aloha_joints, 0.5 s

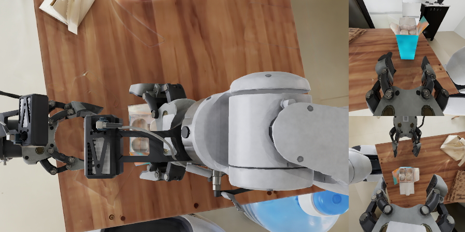R joints 7 -49 8 -118 0 -13 68, 329 1 169, 5 50 -86, 100 1 6, 112. L joints -13 -42 55 -99 36 -22 48, 327 71 72, 2 -98 -18, -100 -3 5, 71. Camera 293 -11 813, 9 -5 -99, -2 -100 5
[-0.218, -0.729, 0.954, -1.736, 0.630, -0.388, 0.843, 0.59, 0.126, -0.851, 0.134, -2.063, -0.003, -0.221, 1.190, 0.93]

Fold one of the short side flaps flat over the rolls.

[-0.156, -0.827, 0.908, -1.716, 0.571, -0.326, 0.807, 0.66, 0.080, -0.845, 0.105, -2.051, -0.034, -0.223, 1.156, 0.93]
